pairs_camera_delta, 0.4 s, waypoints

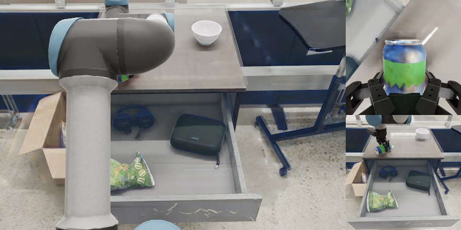R -183 -167 1326, 0 72 69, -67 -51 53, 62. Camera 829, 0 -72 -69

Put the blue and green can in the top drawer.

position x=+4 y=-31 z=-38 rotation rx=-0.1 ry=+0.1 rz=+0.1 grip=-40
